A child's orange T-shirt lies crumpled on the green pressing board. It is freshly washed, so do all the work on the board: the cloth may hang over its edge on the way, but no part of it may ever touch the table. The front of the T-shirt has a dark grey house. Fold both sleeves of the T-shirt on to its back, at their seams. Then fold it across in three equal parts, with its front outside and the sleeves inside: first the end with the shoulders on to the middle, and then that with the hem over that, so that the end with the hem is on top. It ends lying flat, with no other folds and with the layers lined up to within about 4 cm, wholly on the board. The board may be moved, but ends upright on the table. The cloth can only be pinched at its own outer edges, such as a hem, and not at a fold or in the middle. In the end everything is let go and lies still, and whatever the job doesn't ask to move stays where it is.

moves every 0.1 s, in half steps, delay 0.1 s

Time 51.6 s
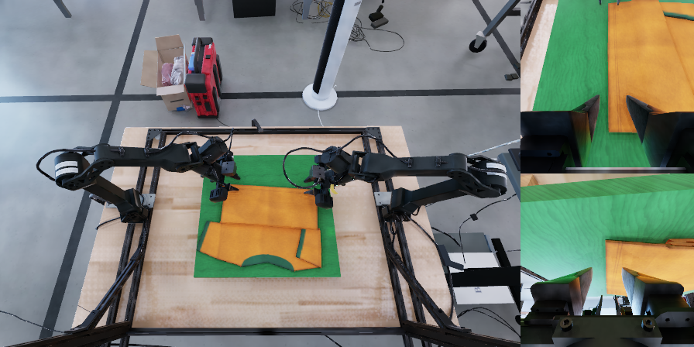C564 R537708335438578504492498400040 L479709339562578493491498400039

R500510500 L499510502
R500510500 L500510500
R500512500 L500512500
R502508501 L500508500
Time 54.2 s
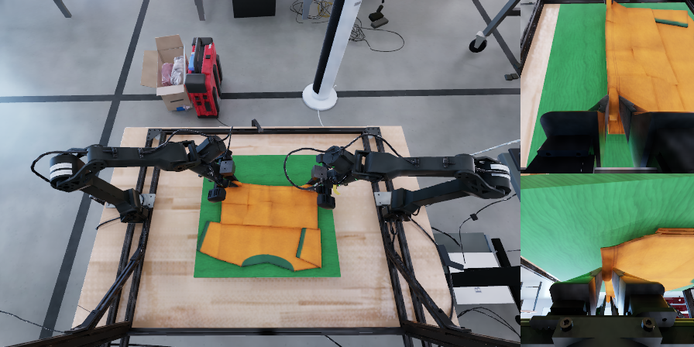C564 R537702333437578504492499400012 L479703337562578493491498400012

R501472492 L499470493
R500470494 L499470493
R500476496 L500478496
R499478491 L500478494
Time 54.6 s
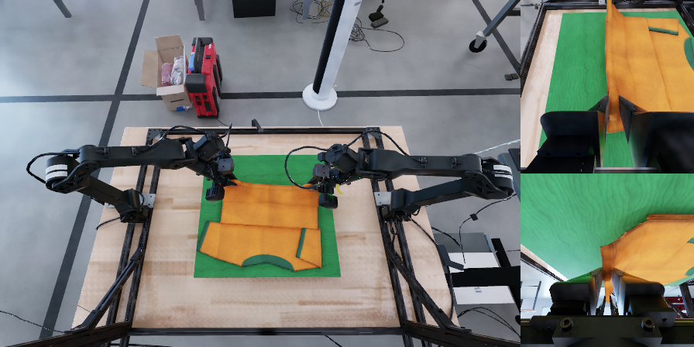C564 R537697331437578504492499400012 L478697335562578493491498400012

R500476489 L499476491
R498472488 L498472488
R498472488 L499472487
R499472487 L498474488
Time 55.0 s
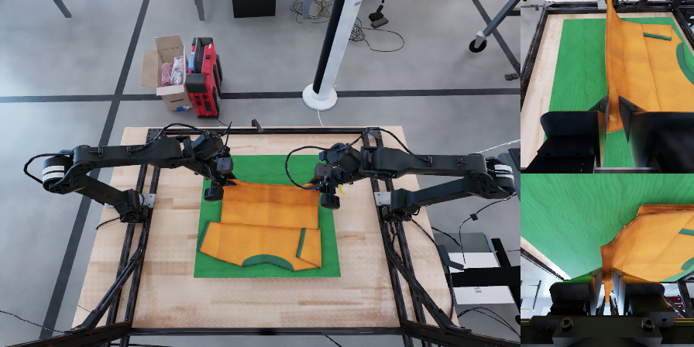C564 R537692330437578504492499400012 L478693334562578493491498400012

R499470487 L500472489
R500474489 L499474491
R499474491 L499474493
R500474494 L499472493
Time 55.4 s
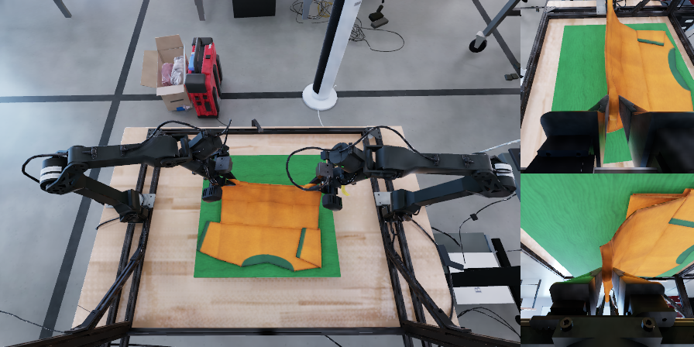C564 R537687327437578504492499400012 L478688332562578493491498400012

R500470496 L500470496
R500470496 L502470496
R498470495 L500470496
R499472493 L500470496
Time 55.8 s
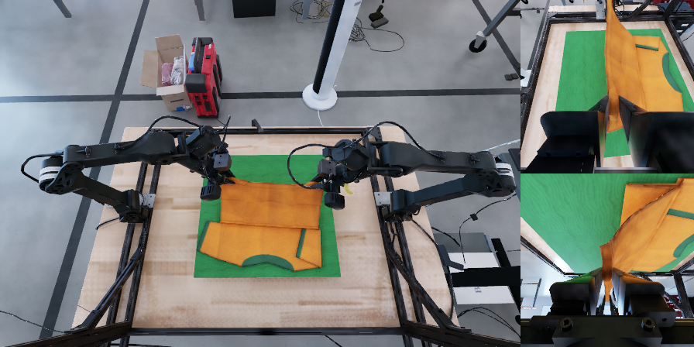C564 R537681326437578504492500400012 L478682331562578493491498400012

R500476494 L500474496
R500478504 L501476507
R500478515 L502478516
R500476522 L502476520
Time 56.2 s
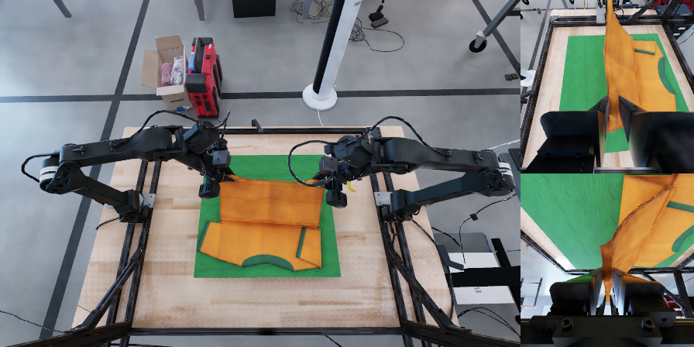C564 R537675327437578505491500400012 L478676331562578493492498400012

R500478520 L501478518
R501478518 L501478518
R501478518 L502478520
R500482515 L502482516
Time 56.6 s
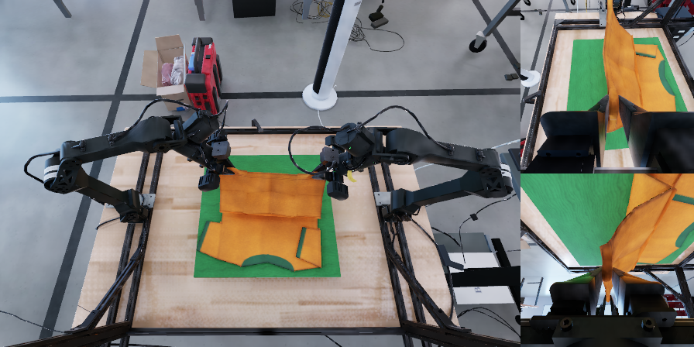C564 R537671331437578505492499400012 L479672335562578493491498400012

R500492520 L502494520
R503504525 L503502525
R503506529 L503506529
R501504529 L503504529
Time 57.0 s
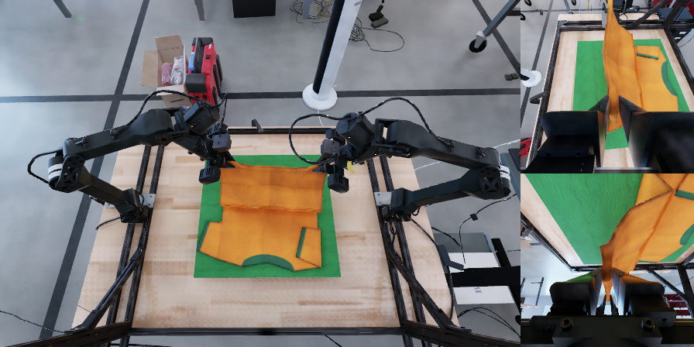C564 R538670336437578505491499400012 L479671340562578493492498400012

R501504529 L502504531
R501504529 L502506531
R501504529 L501506529
R501510529 L502510527
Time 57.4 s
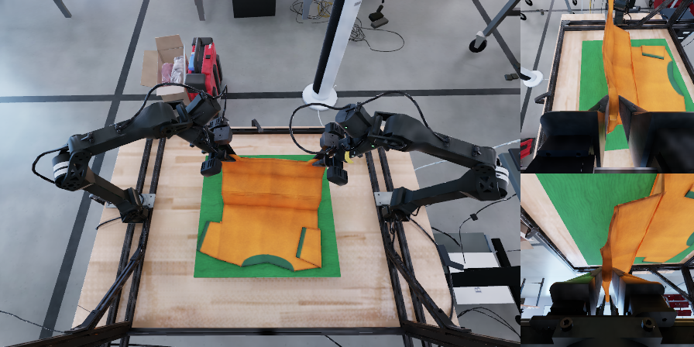C564 R538671341438578505491499400012 L480672345562578493492498400012

R500516526 L503514525
R501518524 L503518525
R501518524 L503518525
R502518522 L503520525
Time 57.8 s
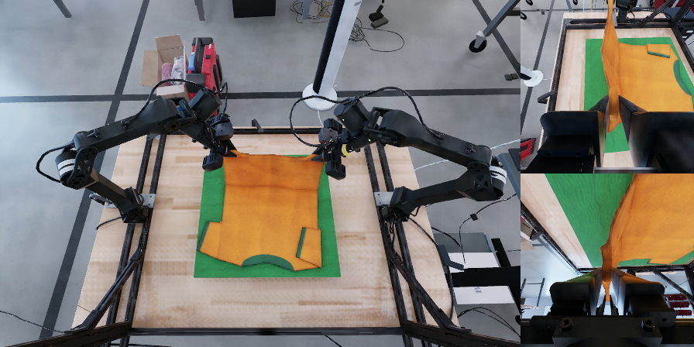C564 R538674347437578504491499400012 L480675351562578493492497400012

R501518524 L501520524
R502518522 L502518522
R500520520 L500520520
R501524518 L501524518
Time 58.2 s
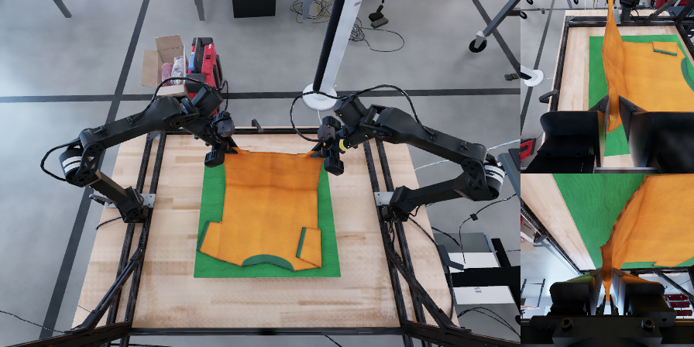C564 R539677351437578504491499400012 L480678355562578493492497400012

R499526517 L501528518
R500526515 L501526518
R500524515 L501526518
R502526516 L502524516
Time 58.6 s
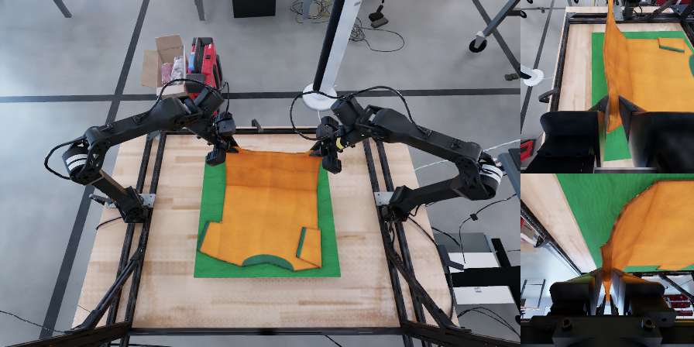C564 R539682354437578504491498400012 L481683358562578493492497400012

R501526518 L499526517
R502526516 L500526515
R500528515 L500526515
R500528515 L500526515
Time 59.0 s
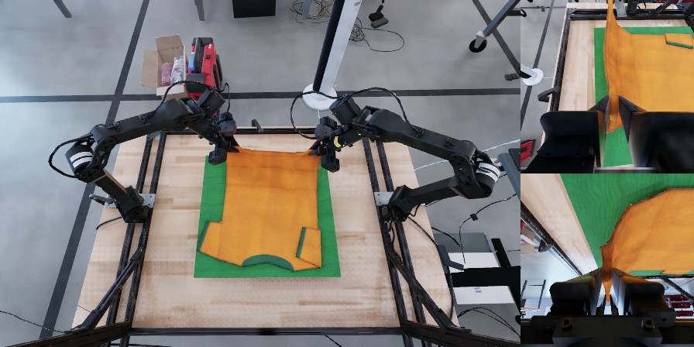C564 R539687358437578504491498400012 L481688362562578493492497400012

R501528513 L501528513
R501526513 L503528514
R501526513 L502528516
R500520511 L500520511
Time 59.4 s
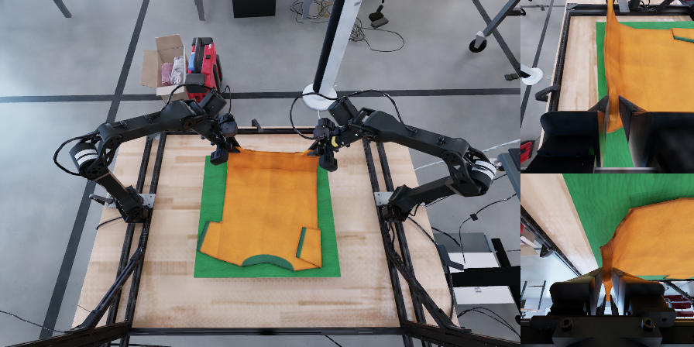C564 R539692361437578504492498400012 L481694365562578492492497400012

R501522509 L499522508
R500524511 L501524509
R500528511 L502530512
R500528511 L501528513
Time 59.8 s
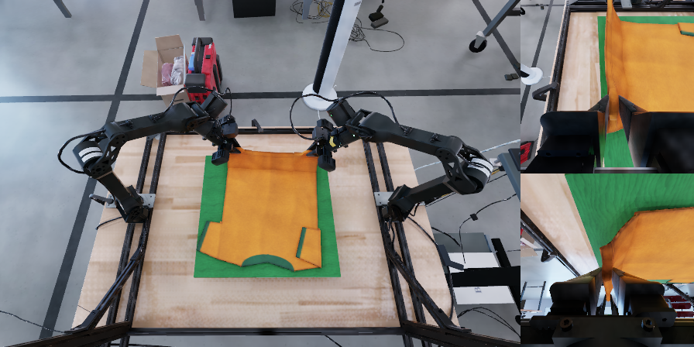C564 R539697363437578504491498400012 L481698367562578492492497400012

R500528511 L499528513
R501526509 L499526508
R501526509 L501526509
R501526509 L501526509
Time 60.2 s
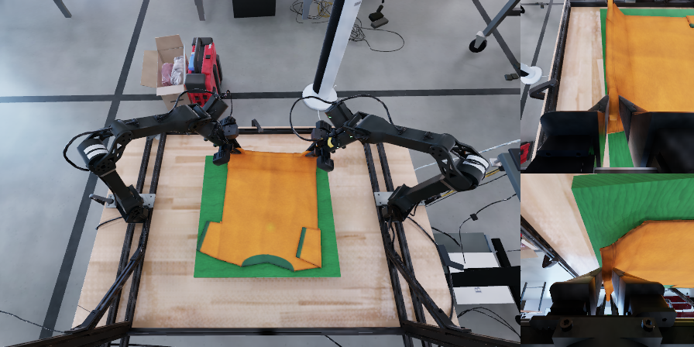C564 R540702365437578504492498400012 L481703369562578492492497400012

R499526508 L501524507
R500522506 L501522507
R500520504 L500522506
R500520504 L500518506
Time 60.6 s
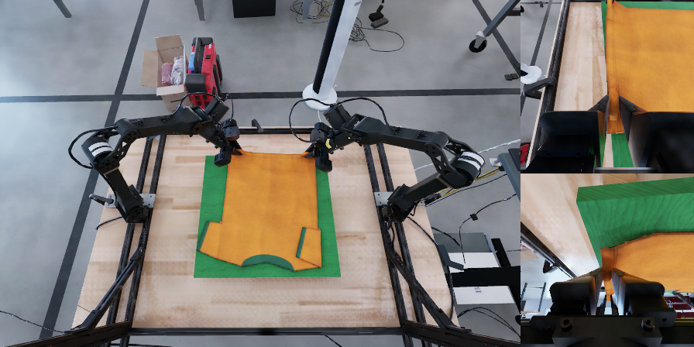C564 R540706366437578504492498400012 L481708370562578492492497400012

R500514504 L500514504
R501508503500500500526 L499506502500500500525
R500504500498500499526 L500502500498500499525
R498500499498500499520 L500500500500500500520
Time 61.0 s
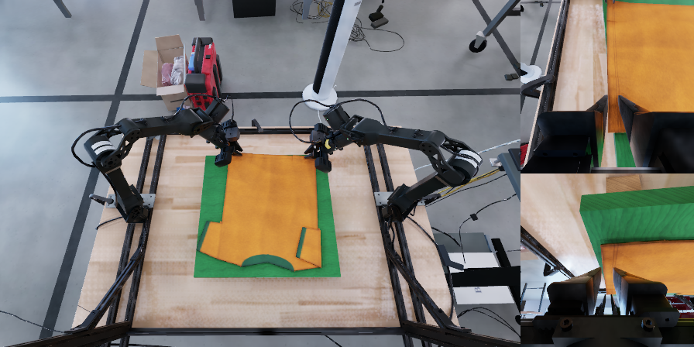C564 R540708367437578504491498400024 L481709371562578492492497400023

hold
hold
hold
hold
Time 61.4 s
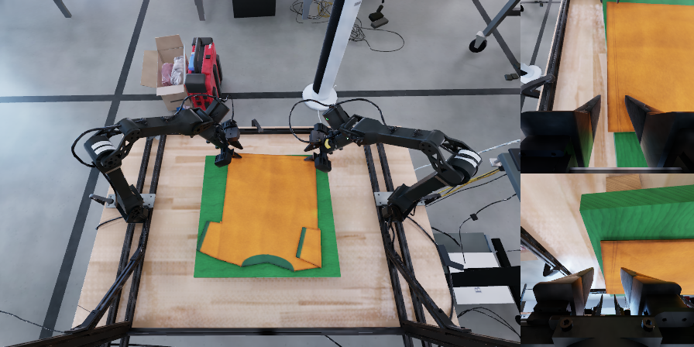C564 R540708367437578503492498400036 L481709371562578492492497400035

R509492499 L491492501
R517484501 L483484499
R522476500 L480478500
R519474501 L480478500
R517476501 L480478500
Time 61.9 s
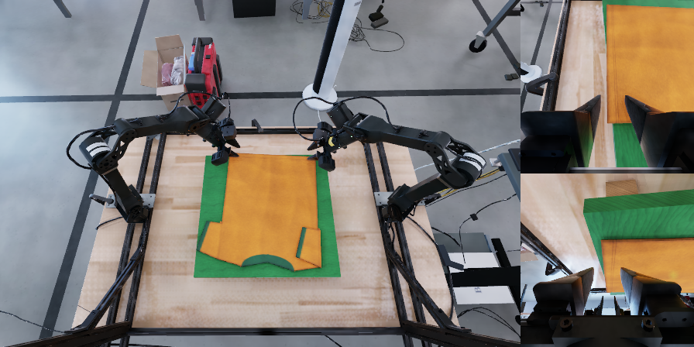C564 R543705367438578503491497400036 L478706371562578492492497400035

R511486500 L487486499
R504494500 L496496500
hold
hold
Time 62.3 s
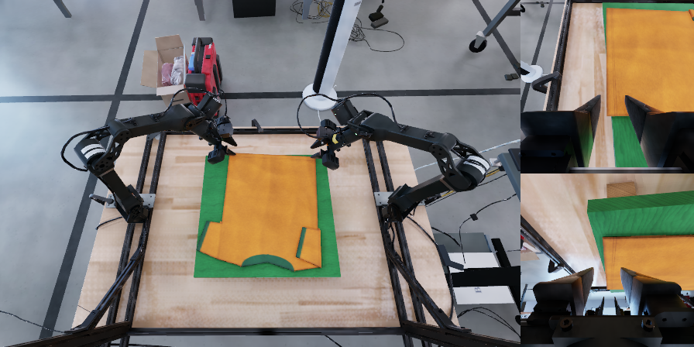C564 R545703367437578503491497400036 L476704371562578492492497400035

hold
R498498488 L499498491502506501500
R497498477501498498500 L496498483504512502500
R496500472 L493498480503514503500
R494498474 L493498480505514504500
R494498472501498498500 L493498480505514504500
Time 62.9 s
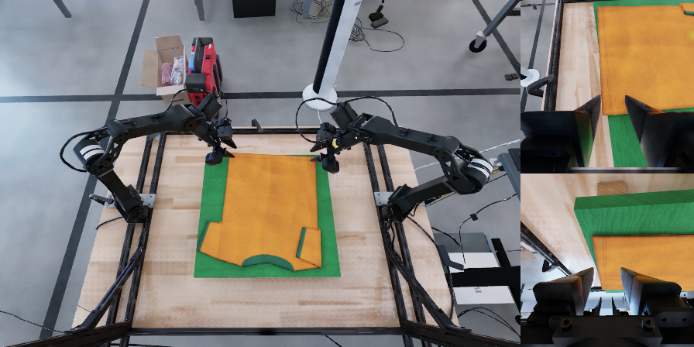C564 R544703363438578503493498400036 L475704368560579489484499401035

R495498470 L493498480506514502500
R495498470501498498500 L493498480506514502500
R497500471 L491498479505514504500
R497500481 L494500484503510503500
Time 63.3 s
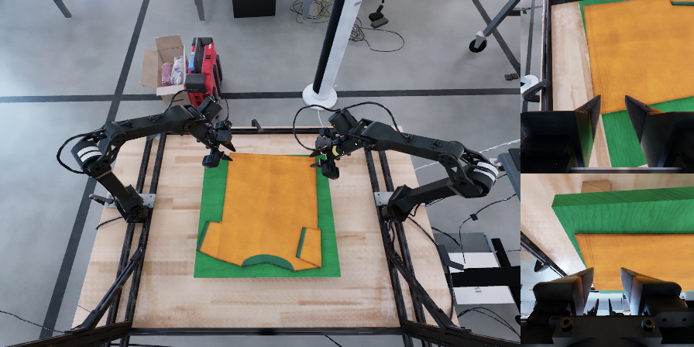C564 R543702356439579502494499400036 L474703363557581485473502404035

R497500481501498498500 L495500487503508503500
R497498477 L494498484506512502500
R495500470499496497500 L493498480506514502500
R497500471 L492500477505516504500
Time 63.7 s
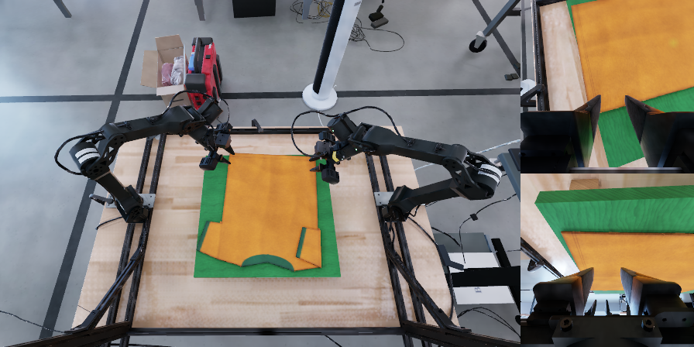C564 R542702352440580502496499400036 L473703361555582484467504406035

R497500471 L491498479507514505500
R499500482 L495498487503508503500
R497500481501498498500 L496498488504508502500
R497498477 L494500484505512504500
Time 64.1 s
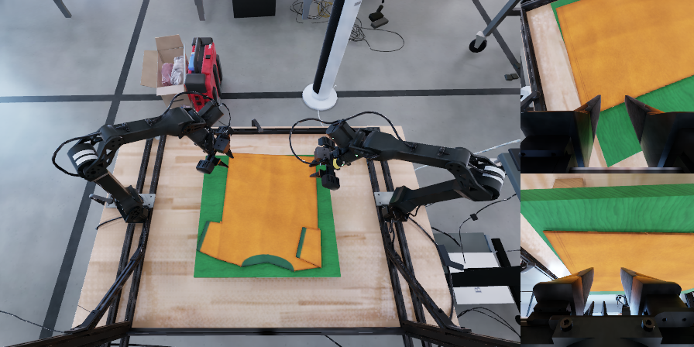C564 R542702347441580501497499400036 L471702357552583482459506409035

R494498472 L492502477505514504500
R495498470499498497500 L492500477505514504500
R495498470 L492500477505514504500
R497498481 L495500487504508502500
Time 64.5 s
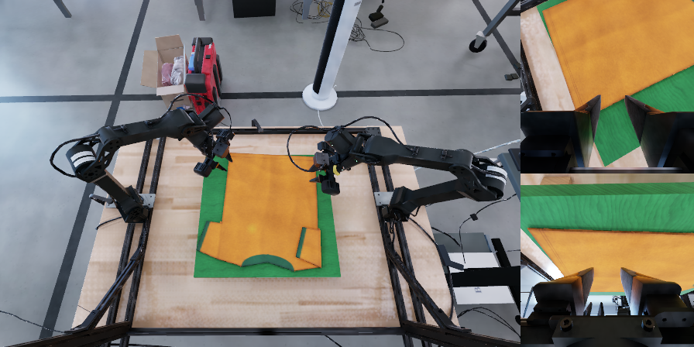C564 R541702341442581500499499400036 L470702353548586479450507414035

R497500481 L496498490504510502500
R497500477501498498500 L494500484505512504500
R495498470 L493500480505514504500
R494498472 L491500479506514502500
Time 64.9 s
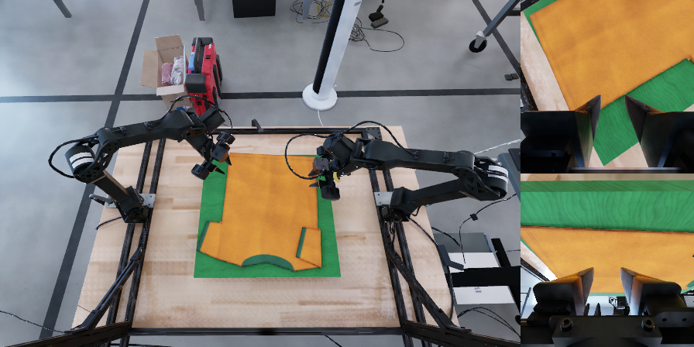C564 R540701337443582500500499400036 L469702350544587478442509419035

R497500471501498498500 L491500479506514502500
R497500481 L495502487504510502500
R496498483 L495502487503510503500
R497498477499500497500 L494500484505512504500
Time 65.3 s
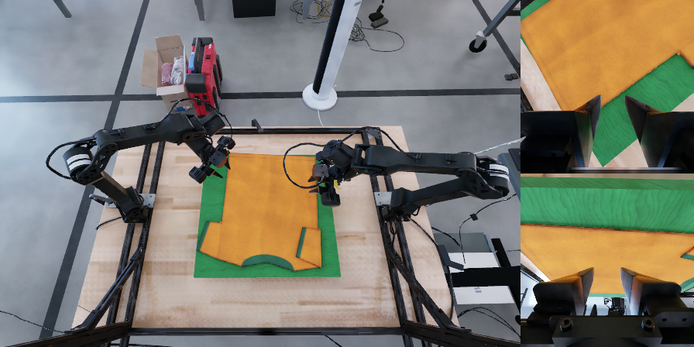C564 R540701333443582499501500400036 L468702347542588477436510424035

R495498470 L491500479507514505500
R494496472501498498500 L493500480507514505500
R494498472 L492502477505514504500
R497500481 L495502487504508502500
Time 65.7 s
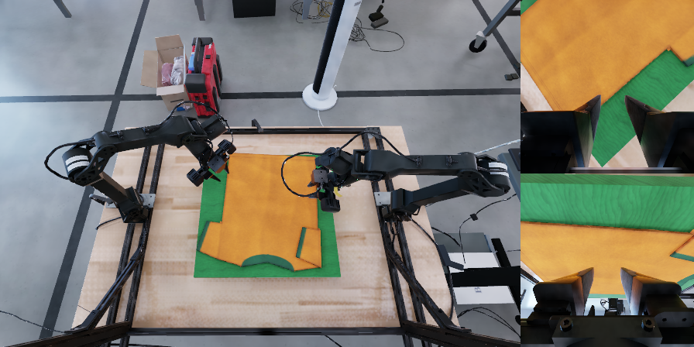C564 R539701327445583499502500400036 L466702342537590476429511431035

R497498481 L495500487504508502500
R497498477501498498500 L494500484503512503500
R495498470 L493500480505516504500
R494498472 L493500480506514502500
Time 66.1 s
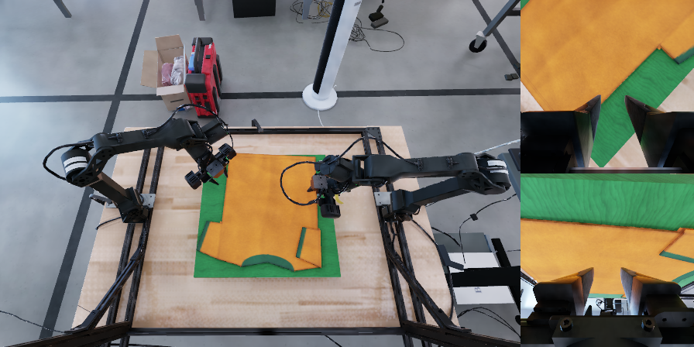C564 R538701322445584499504501400036 L465702339533591476423511437035

R494500472499498497500 L491500479507514503500
R497500481 L493500486503508503500
R497498481 L495500487503510503500
R497500477 L494500484505512504500
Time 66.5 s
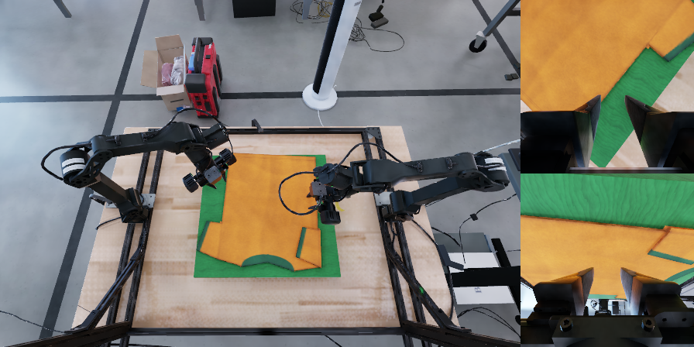C564 R537700318446584498504500400036 L464702336530592476419512443035

R495500470501498498500 L493502480505514504500
R494498472 L491502479506514502500
R494498472501498498500 L491500479506514502500
R497500481 L494500489503510503500
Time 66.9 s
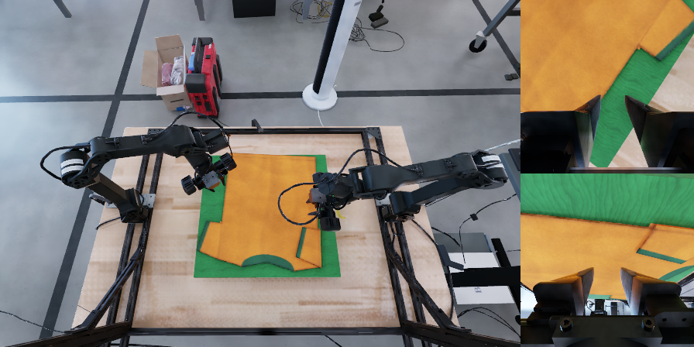C564 R536700312447585497506500400036 L463702332526594476413512452035

R497500481 L496500490503510503500
R497498477499498497500 L494500484506512502500
R495500470 L492500477507514505500
R494500472 L491500479505514504500
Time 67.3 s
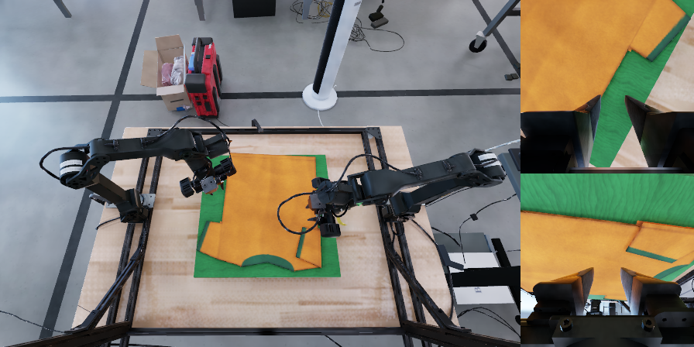C564 R536700307448586496507500400036 L461702329522595477409512460035

R494500472501498498500 L493500480505514504500
R496498483 L496502490504508502500
R497498481 L495502487504508502500
R497500477 L494500484505512504500
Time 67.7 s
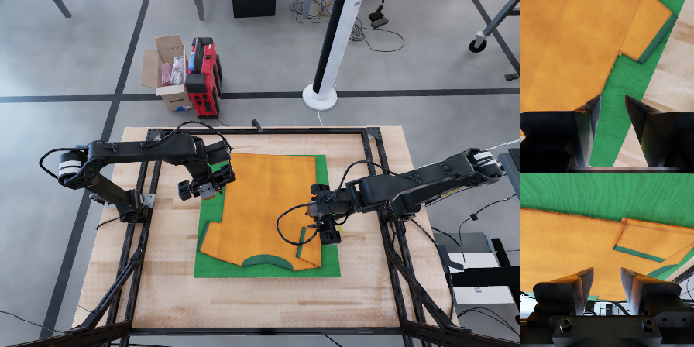C564 R535700303449586496508501400036 L460702326519596478406511467035

R495500470501498498500 L493500480505514504500
R495500470 L493500480506514502500
R495498470499498497500 L493500480506514502500
R497498481 L495500487503510503500
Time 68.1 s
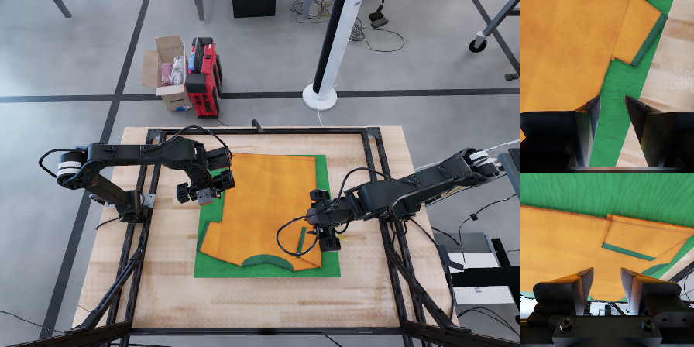C564 R534700297450586496509501400036 L459702322515597480403510477035

R497498481 L495500487503510503500
R497500477501498498500 L494500484506512502500
R495500470 L491502479507514505500
R495500470 L492500482505514504500
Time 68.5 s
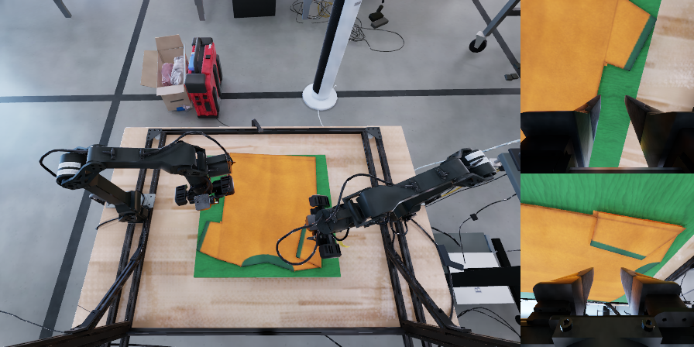C564 R534700293451587495511501401036 L458702319511598482401508485035

R494498472501498498500 L492500482505514504500
R497498481 L496500488504508502500
R497500481 L496500490504508502500
R497500477 L495502487504510502500
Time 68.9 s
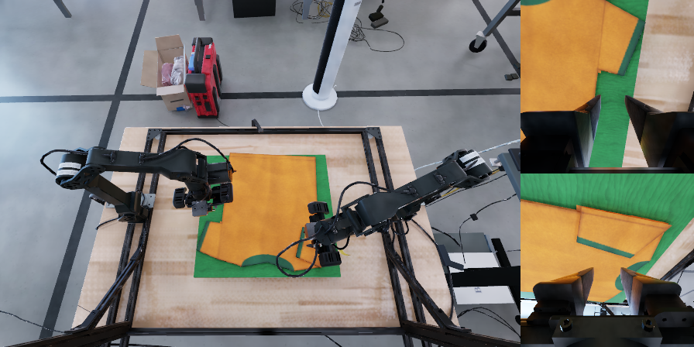C564 R533699289452587495512501401036 L457702316508598483401507492035

R495500470499498497500 L494502484506512502500
R495498470 L494502484505512504500
R494498472 L493502486505512504500
R495500470 L495502485505512504500
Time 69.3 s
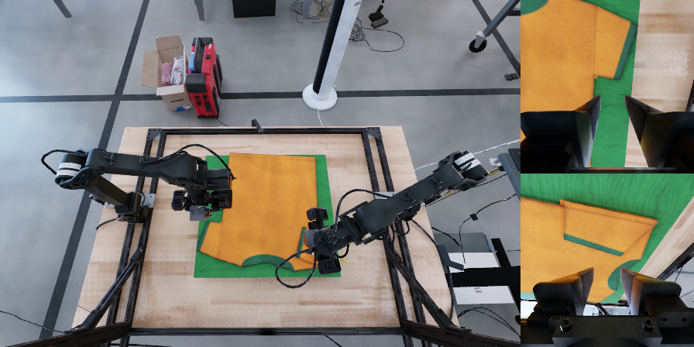C564 R532699282453588494513500401036 L456702313505599486400505501035

R496500479 L498500490504508502500
R498498480501498498500 L496502490504508502500
R497500477 L493504486504510502500
R494500472 L492506482505514504500
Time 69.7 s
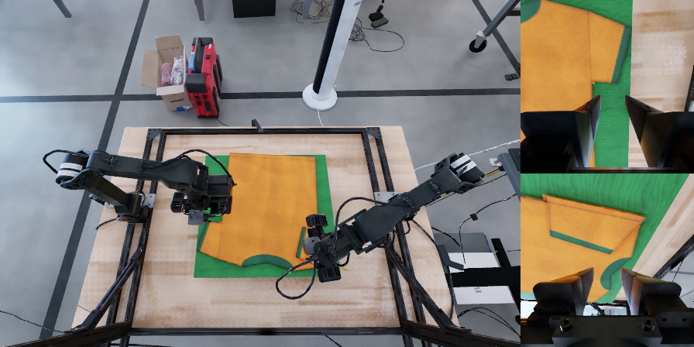C564 R531699278453588494514501401036 L455702310502599488400503508035

R495500470499498497500 L492506482505514504500
R495498470 L494506482505512504500
R496500474 L495504487504510502500
R496498483 L494506484504510502500
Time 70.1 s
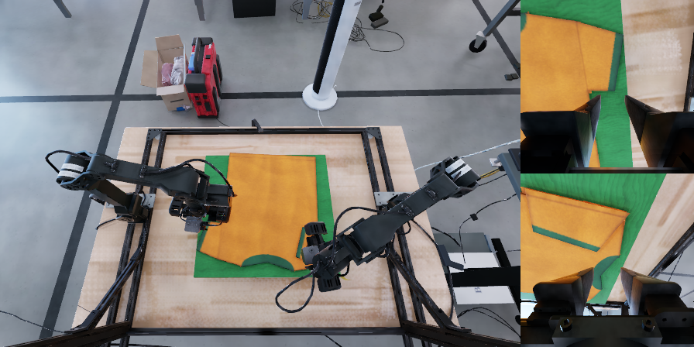C564 R530699273454589494515500401036 L454703307499600490401501516035

R498500490501498498500 L492510482503510503500
R499500493 L493510480503510503500
R499500493 L494508482504508502500
R500500494 L495508487504506502500
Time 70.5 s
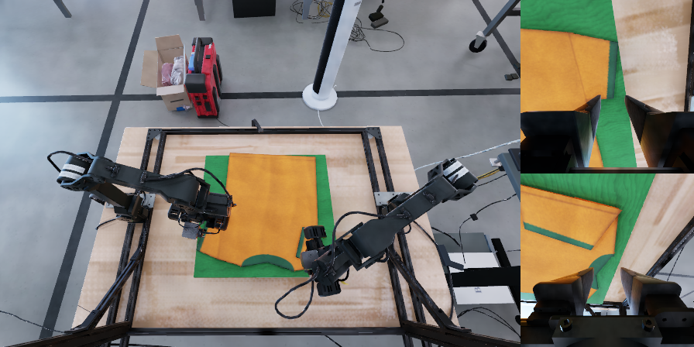C564 R530699271455589494515500401036 L452705304497600492403499523035

R499500493 L496506490504504502500
R500500496 L497508492
L497510492
L497512492
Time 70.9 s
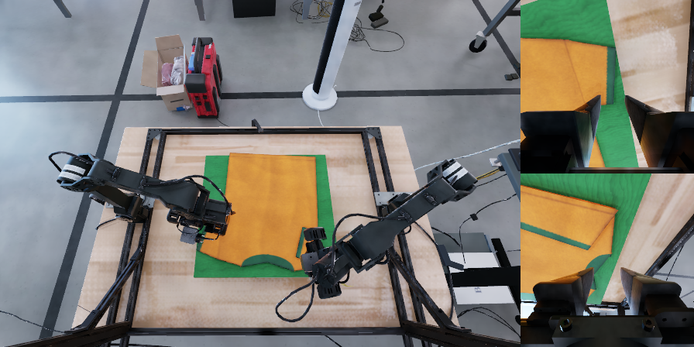C564 R530699270455589493516501401036 L452706302497600494403498525035

L496510494
L496508494
L498508495
L498508495
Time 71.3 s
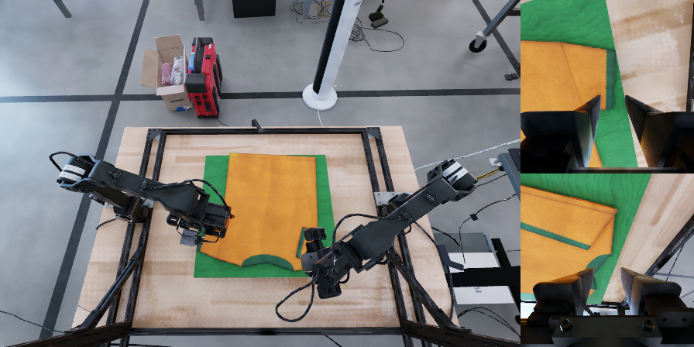C564 R530699270455589493516501401036 L451708300496600494403498525035

L500508496
L499508497
L498510499
L499510502
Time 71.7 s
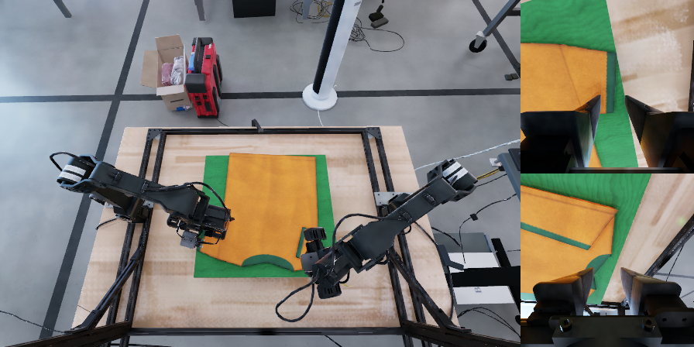C564 R530699270455589493516501401036 L451709299497600494403498525035

L500510500
L500512500
L500510500
L498508499
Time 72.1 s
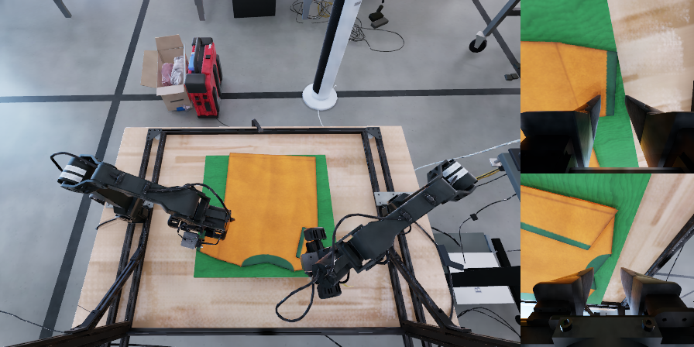C564 R530699270455589493516501401036 L451712299497600494403498525035

hold
hold
hold
hold
L500500500500502500464
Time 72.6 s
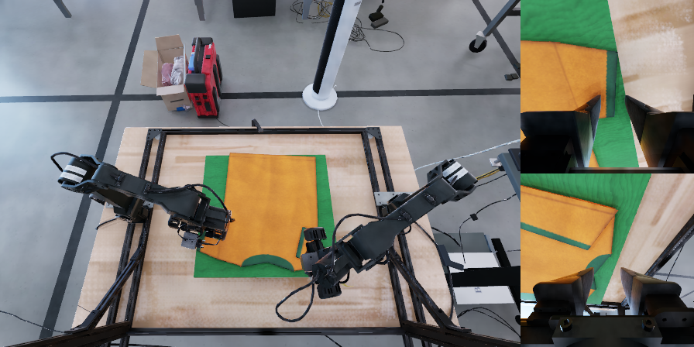C564 R530699270455589493516501401036 L451712299497600494403498525035

L499500502500500500464
L497500501500500500477
L502500501500500500489
L502498501500500500489
